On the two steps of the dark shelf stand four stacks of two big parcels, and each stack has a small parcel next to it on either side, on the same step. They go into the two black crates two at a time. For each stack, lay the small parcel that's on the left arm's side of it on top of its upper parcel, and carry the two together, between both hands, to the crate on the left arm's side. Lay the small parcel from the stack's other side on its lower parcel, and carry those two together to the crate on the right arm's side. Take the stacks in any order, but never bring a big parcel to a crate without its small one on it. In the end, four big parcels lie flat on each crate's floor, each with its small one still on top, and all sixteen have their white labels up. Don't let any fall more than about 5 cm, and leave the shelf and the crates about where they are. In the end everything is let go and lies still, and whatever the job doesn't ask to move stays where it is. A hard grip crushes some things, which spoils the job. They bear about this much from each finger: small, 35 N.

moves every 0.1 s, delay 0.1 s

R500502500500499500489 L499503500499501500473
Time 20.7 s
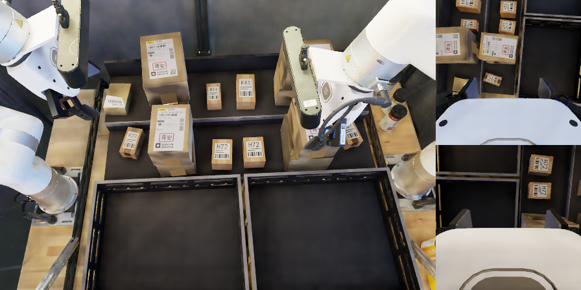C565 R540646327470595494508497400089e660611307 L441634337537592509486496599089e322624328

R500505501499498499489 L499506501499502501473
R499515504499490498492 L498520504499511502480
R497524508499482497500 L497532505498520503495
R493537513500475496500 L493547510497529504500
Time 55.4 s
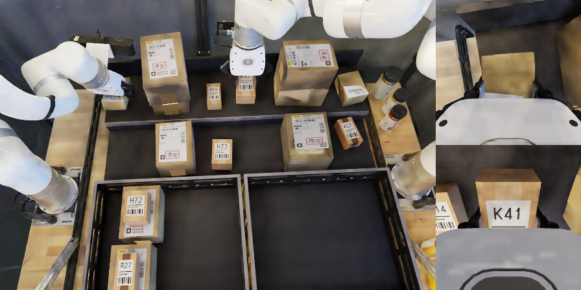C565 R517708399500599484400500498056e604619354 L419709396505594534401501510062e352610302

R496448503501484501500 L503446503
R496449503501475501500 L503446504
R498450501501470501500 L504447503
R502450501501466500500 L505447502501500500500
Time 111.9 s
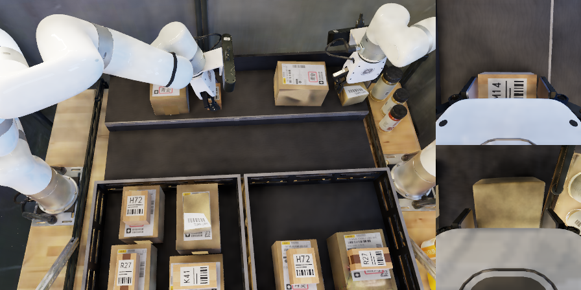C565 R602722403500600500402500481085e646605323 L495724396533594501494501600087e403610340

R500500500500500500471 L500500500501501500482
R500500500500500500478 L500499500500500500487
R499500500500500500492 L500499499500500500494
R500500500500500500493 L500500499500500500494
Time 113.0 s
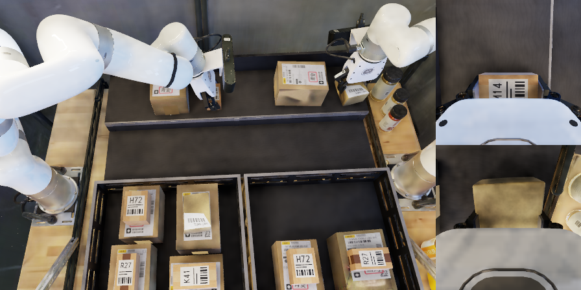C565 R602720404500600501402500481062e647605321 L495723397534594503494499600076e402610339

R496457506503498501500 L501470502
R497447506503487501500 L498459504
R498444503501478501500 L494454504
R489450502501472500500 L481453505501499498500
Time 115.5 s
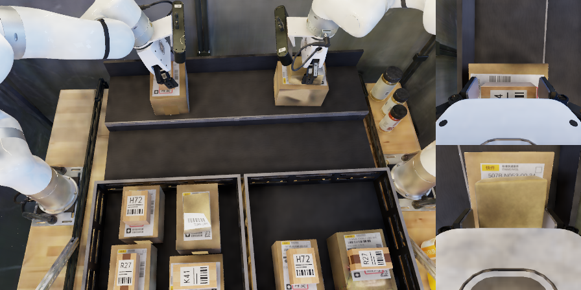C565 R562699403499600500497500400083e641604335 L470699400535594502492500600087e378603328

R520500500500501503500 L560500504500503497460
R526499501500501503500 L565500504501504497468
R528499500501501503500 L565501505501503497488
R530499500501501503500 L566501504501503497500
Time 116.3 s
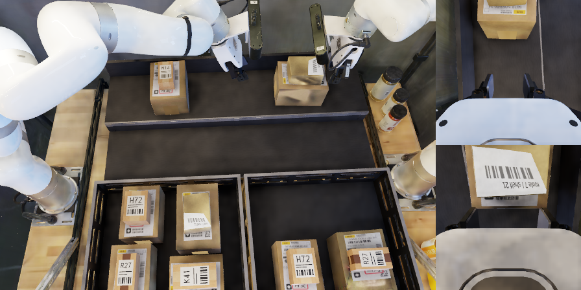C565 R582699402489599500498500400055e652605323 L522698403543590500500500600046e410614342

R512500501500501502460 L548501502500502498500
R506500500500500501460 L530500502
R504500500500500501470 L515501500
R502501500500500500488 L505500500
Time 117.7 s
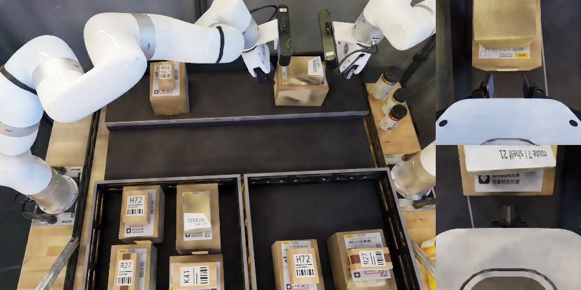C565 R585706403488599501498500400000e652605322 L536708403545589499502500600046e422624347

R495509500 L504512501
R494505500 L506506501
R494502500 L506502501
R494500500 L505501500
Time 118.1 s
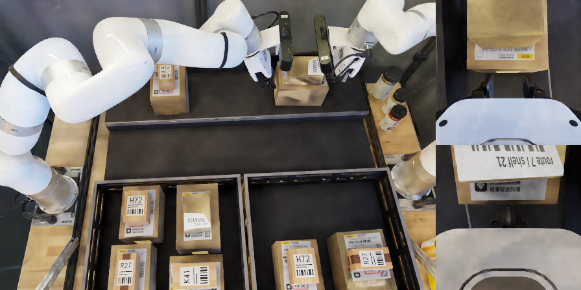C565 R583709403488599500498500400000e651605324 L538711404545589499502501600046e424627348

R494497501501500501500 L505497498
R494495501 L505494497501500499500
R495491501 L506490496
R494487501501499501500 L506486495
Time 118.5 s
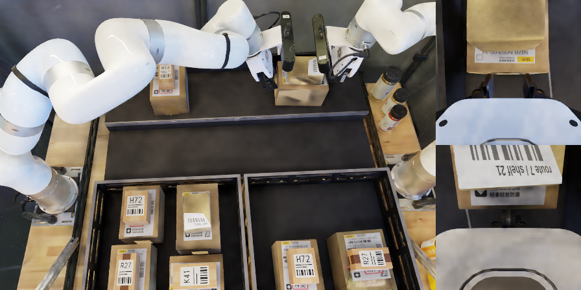C565 R582708403488599500497500400000e650605324 L539711403544590499501500600046e425627348

R494487501 L506485496
R495489500 L506485496
R496492501 L506488496
R496495501 L506491497
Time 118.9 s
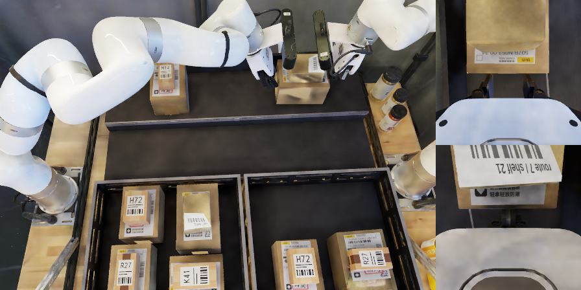C565 R582705403488599500497500400000e651605323 L539708403544590499501500600046e424626347

R496497500 L506493496
R496497500 L506493496
R496497500 L506493496
R495497500 L506493496
R495497501 L506493496
R496497500 L506493496
R496497500 L506493496
R496497500 L507493496
R496497500 L507494496
R496497500 L506494496
R495497500 L506493496
R495497500 L506493496
R495494500 L505492495
R495491499 L505490494500502498500
R496488492502498501500 L505487486
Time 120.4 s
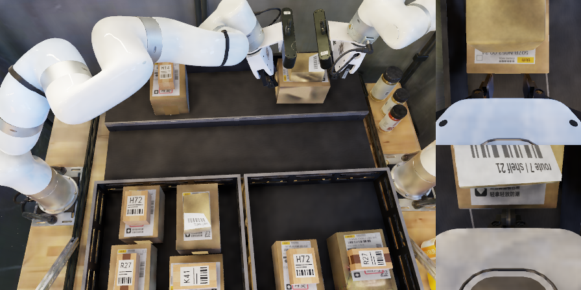C565 R582704403488599500497500400000e652605322 L539707403544590499502500600046e423625346

R496487485 L505485478
R496491474 L504489467
R496494467 L504494460
R497496462501497500500 L504496454
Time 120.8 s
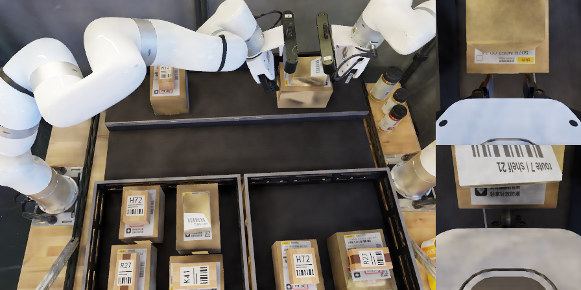C565 R582701393488599501498501400000e658608315 L539705393545589499502500600046e421622342

R497496461501497500500 L504495453500501500500
R497496460 L504495453
R497496460 L505494454501500499500
R496496461502498500500 L505494454
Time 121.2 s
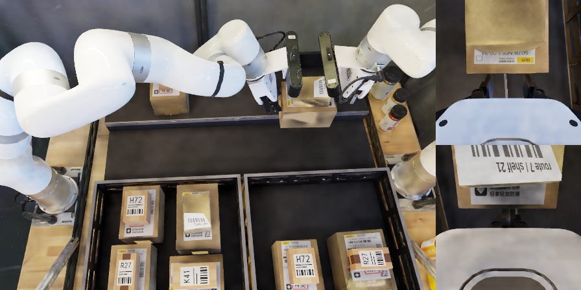C565 R582701375489599500499500400000e667613306 L539705375544590500500500600047e418618335

R496496460502497500500 L504494454
R496496460501497501500 L505493454500500498500
R497496460 L505493454
R497496460502498500500 L505492456
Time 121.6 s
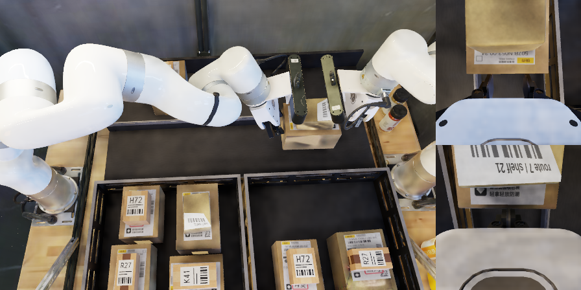C565 R583701358490600499501500400000e677621300 L539705357544590500499500600047e416615329

R497496460502497500500 L505492456501500498500
R497496459501497501500 L506492456
R497496459 L506492457
R497496460501498500500 L506492458
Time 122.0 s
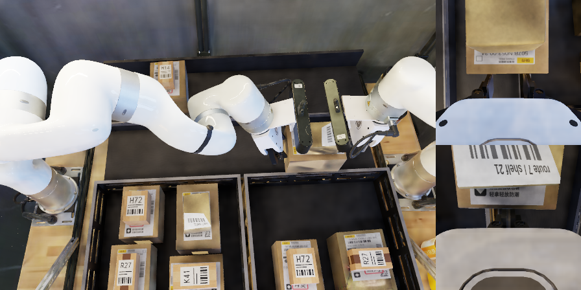C565 R583701340492600499503500400000e686627299 L540705339543590501498500600047e414614323

R497496460501497500500 L506492458500500497500
R497496459 L506492457500499497500
R498496458501498501500 L505492458
R499500462501498500500 L505495462500499498500
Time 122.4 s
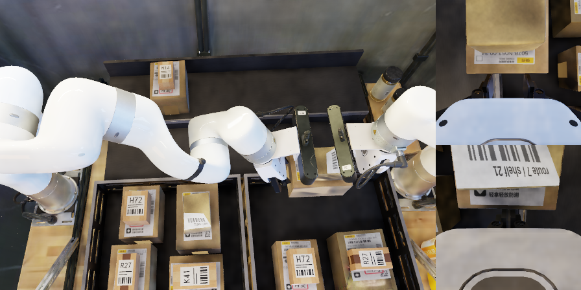C565 R584701323493600499504499400000e692631301 L541705321544590502497500600047e414614318

R499503466 L505499466
R500511474501499499500 L504507476500499499500
R501518482 L503514484
R501525490 L503521493
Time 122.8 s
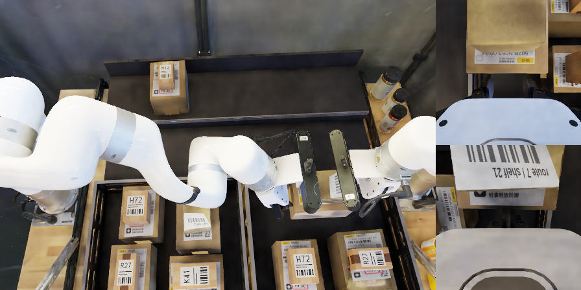C565 R584705312495600500505500400000e693632302 L541709309545589502495500600047e416615314

R500528496500500500500 L503525499
R500529499 L503527501
R500529499 L503526502
R500528499 L503525502
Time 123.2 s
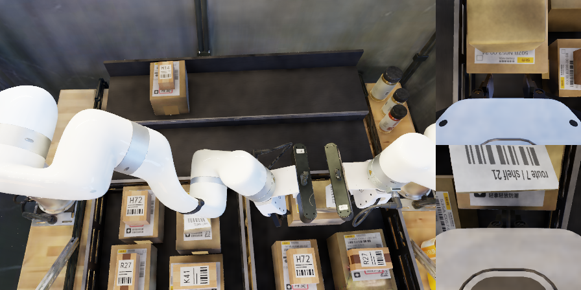C565 R584718311495600499505500400000e691629303 L541721309545590502495500600047e420619312

R500528500 L503525501
R499523500 L503521501
R499518500 L503516502
R497510500 L503507501
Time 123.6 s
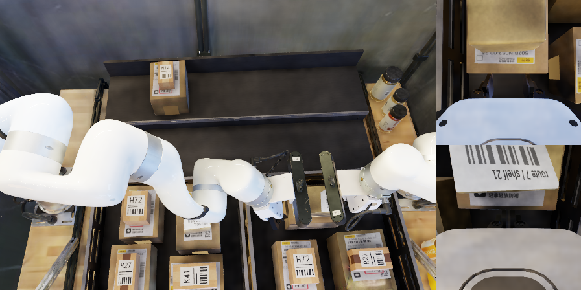C565 R584728311495600500505500400000e687625304 L541731309544590502495500600047e424622312

R496504500500500501500 L504501501
R497500499 L504497501
R497499499 L504496501
R497498499 L504496500
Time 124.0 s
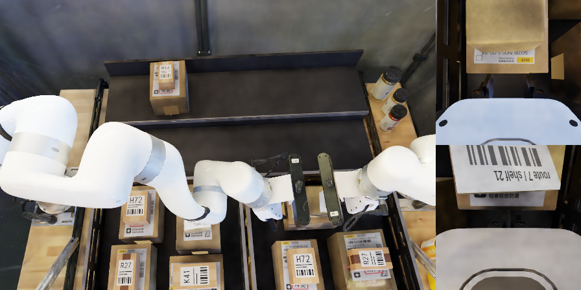C565 R584729311495600500505500400000e685623304 L541732309544590502495500600047e425623312

R497498499 L504496501
R497498499 L504495501
R497498499 L504495501
R497498499 L504495501
R497498499 L504495501
R498499499 L502498500
R500500500 L500500500
R502499500 L499500500500499500500
R503499501 L498500500
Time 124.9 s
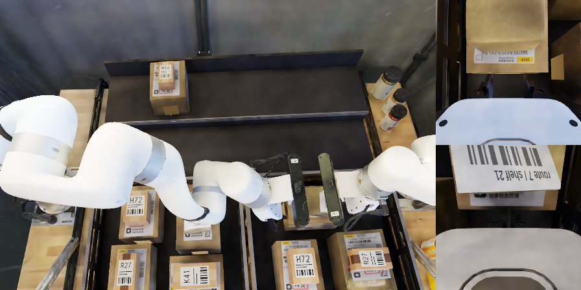C565 R584729311494600500505500400000e686624304 L541732309545589503494500600047e425623312

R500491501501500501500
R497483501501500502500
R497467500500499503500
R502457501500499503500
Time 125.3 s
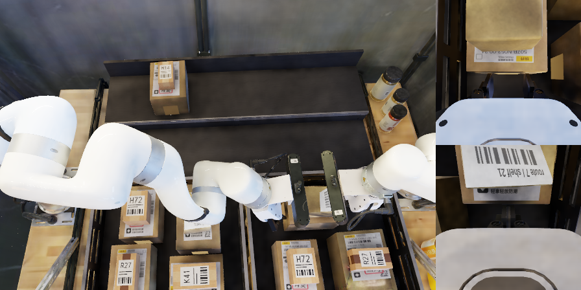C565 R586723312494600501506501400000e693631305 L541732309545589503494500600046e425623311

R515451500500500504500 L503500500
R531452499499501503500 L507499500
R533464499498500502500 L512499501
R533475499498500501500 L516499501
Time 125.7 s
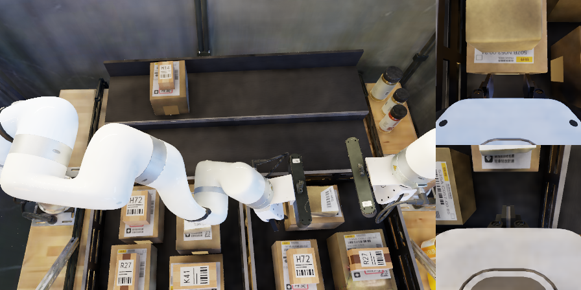C565 R598706312494600501506501400000e706646308 L543732309545589503494500600046e427625311

R521488499 L521499500500500499500
R506496499499500501500 L524499500
R502501500 L526500501
L528499501
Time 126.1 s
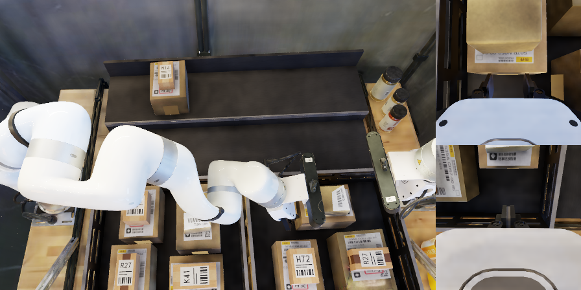C565 R603703312494600500505500400000e712655312 L552732310545589503494500600046e431630312

L529499500
L530499500
L527500500
L525500500
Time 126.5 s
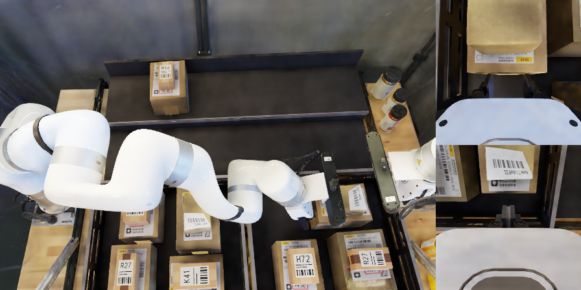C565 R603703312494600500505500400000e712654312 L564732310545589503494500600046e437638312

L521500500
L517501501
L511501500
L507501500500501500500
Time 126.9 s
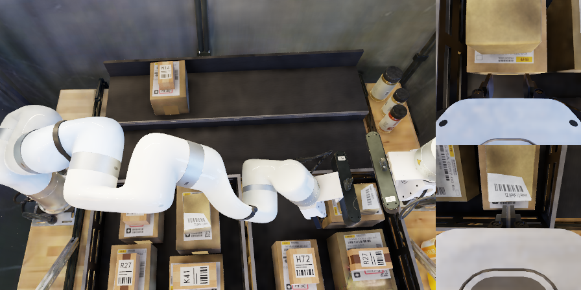C565 R603703312494600500505500400000e712654312 L570732311545589503494500600046e441644313

L503501500
hold
hold
hold
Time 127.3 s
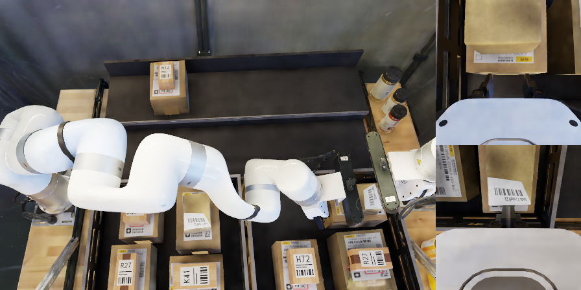C565 R603703312494600500505500400000e711654312 L571732310545589502495500600046e442645313

hold
L497501500
L493501500499500501500
R498495502500501499500 L491496502
R496489505 L492489504
R482479514 L478470515500499500500
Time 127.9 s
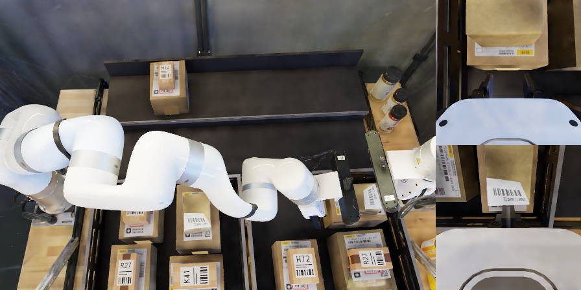C565 R603701313495600500504500400000e708650309 L568731311544590502495500600046e438639315

R470471523499501500500 L464454525
R459481530 L453439535500498499531
R451492535498501501500 L447436539499498499531
R450500537498500501500 L444435539499499499522
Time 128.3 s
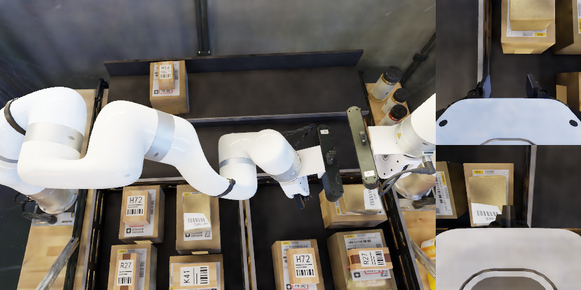C565 R585693326493600500504500400000e694633305 L550710324544590502494500600072e422621319

R447501538499500502500 L443435539500499500506
R446502538499500502500 L441446538
R446502538498499503500 L442455540499498500500
R445502539499499503500 L439475539
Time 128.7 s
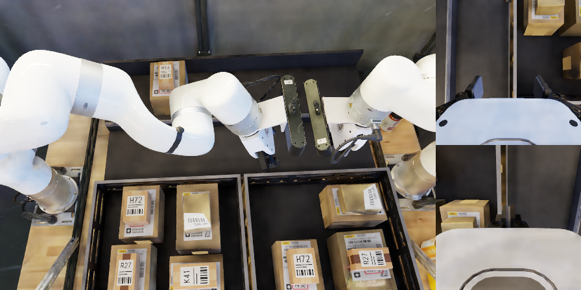C565 R562692342487599499506500400000e670614309 L525688341543590503493500600077e397607324

R446502539499500503500 L442489538499498501500
R445502538499499504500 L440499539
R444501539499499504500 L442498539
R444502538499499504500 L442498539
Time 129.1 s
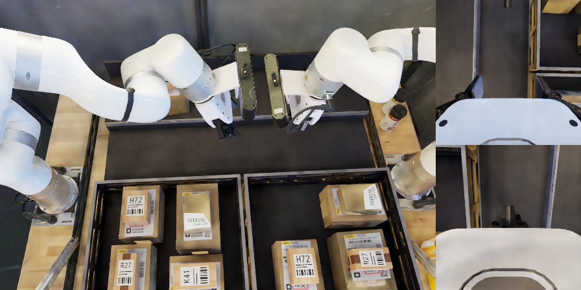C565 R538692359480598500507501400000e648606323 L501685357542591503492501600077e376603326

R443501539499499504500 L442499539500498501500
R444501539499499504500 L442499539
R442500540499500505500 L443498539
R442500539498500505500 L443499539499498500500
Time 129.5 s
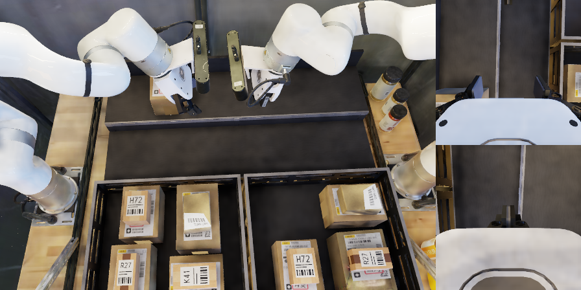C565 R515692376474597500508502400000e629607342 L477685373540592504492500600077e359604325

R442500540498500505500 L442501538
R443501541499500504500 L442510537498498501500
R443501541499500504500 L441520536498498502500
R450509536 L448531532
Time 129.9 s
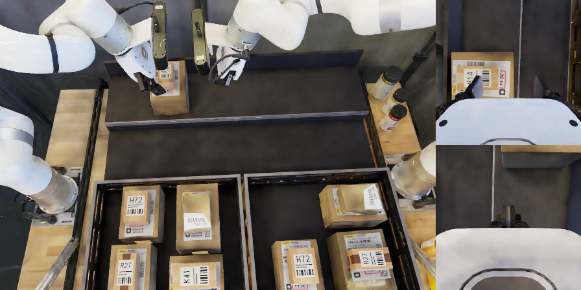C565 R491691392468595498509501400000e612616359 L453689390538592503491500600077e347608323

R459517532 L456537527
R475519520 L471529517499500500500
R487515511 L485516509500500500500
R495507504 L495506504
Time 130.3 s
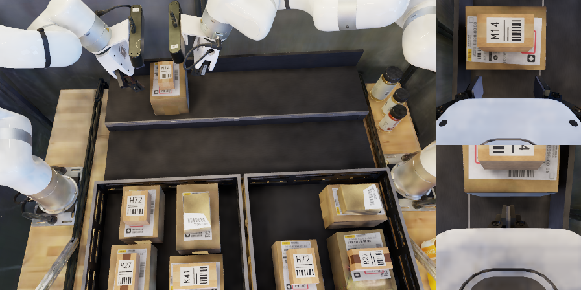C565 R479698401467594498508500400000e601627367 L440700398538592504491500600077e345609323

R498502501 L498502500
hold
hold
hold
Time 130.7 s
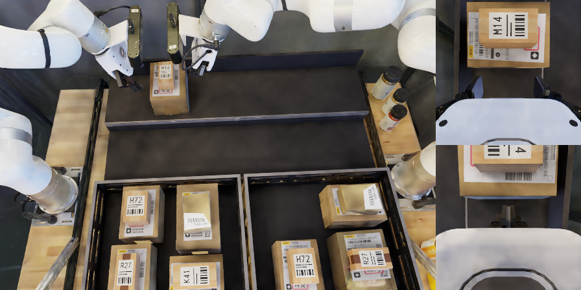C565 R479698401467594498508500400000e600628367 L440700398538592504491500600077e345608324

hold
R501505500 L499506499499500500500
R502511499 L499512498
R502518499 L499520498
R501522500 L500525498499500501500
R499521501 L500523499
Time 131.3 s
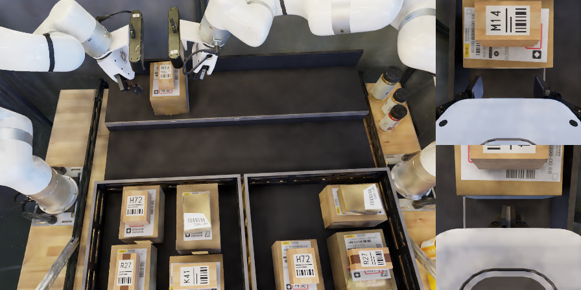C565 R479704401467594498508501400000e599629367 L440707398539592503491500600077e347608326

R497518500 L502519500
R494510500 L504511501
R494505500 L504507501500500500500
R494501501 L505502502
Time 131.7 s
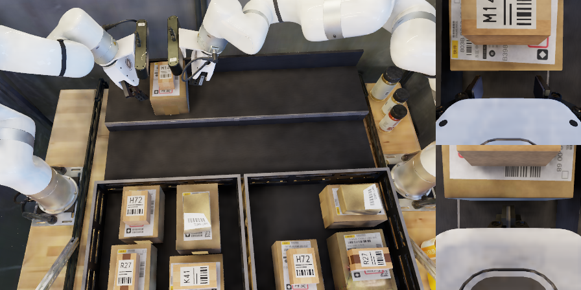C565 R477709401467594498508500400000e597632368 L442712398538592503491501600077e351606329

R495501500 L504500502
R495498498 L504497502501501500500
R495495497500500501500 L504495502
R495490497 L504491501501500499500
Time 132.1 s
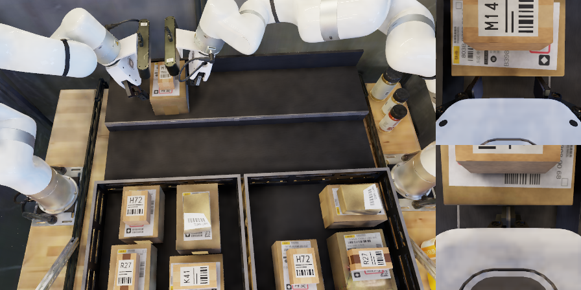C565 R476709401468595498508500400000e596633368 L443712398538592503492501600077e352606329

R495486497 L505487502
R495485497 L505487501
R495487496 L504489500
R495490496 L504492500
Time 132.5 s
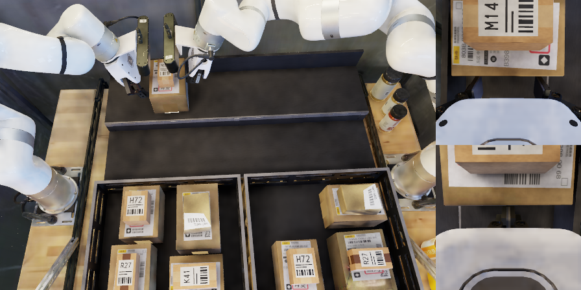C565 R476706401468595498508500400000e596633368 L443709398538592503491500600078e351606328

R496493496 L504495500
R496495496 L504496500
R495495496 L504497500
R495495496 L503497500
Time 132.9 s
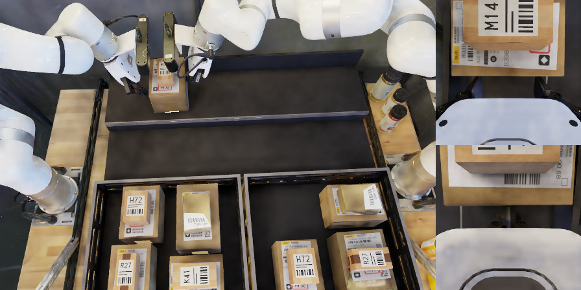C565 R476706401468595498508500400000e597632367 L443708398538592503491500600078e350607328

R495495496 L503497500
R496495496 L504497500
R496495496 L504497500
R495495496 L504497500
R496493495 L505494500
R498490494 L506491499501502500500
R504487488500499501500 L511488493
R509487483 L516487488
R517491475 L523491480
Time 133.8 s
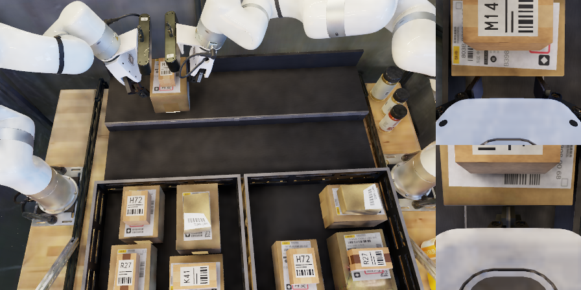C565 R479703398468595498508500400000e600628366 L446705395538593503492500600078e350607327

R523495470500499500500 L528496474
R526496465 L531497470501503499500
R526495465 L532498468
R527495465 L533497468
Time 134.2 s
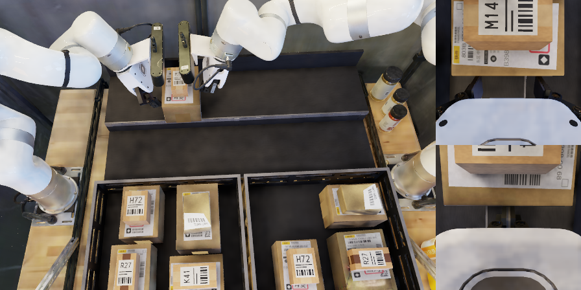C565 R490703387469595498508500400000e609618360 L457705384539592503492500600078e353606327

R527495465 L534497468
R527495466501500500500 L534497469
R527494467 L534496470
R527494467 L534496470
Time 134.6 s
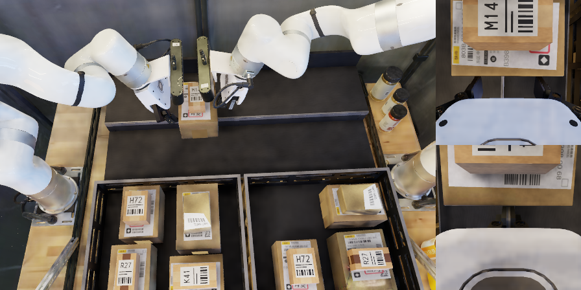C565 R502702374470595498507500400000e619610350 L469705371538593502493500600078e359604328

R527495467 L535495469
R527495467501500501500 L535495469
R527495468 L535495470501502498500
R526495469501500500500 L535495470501502498500
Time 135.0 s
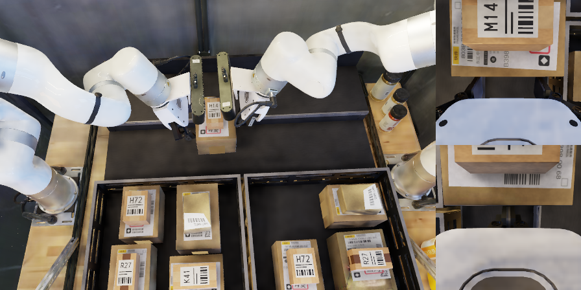C565 R515702361470595498506500400000e630606339 L482705358538592502493500600078e368603328

R526495468 L535495469
R526495468 L536494469
R527495469 L537494469
R526495469 L537493469
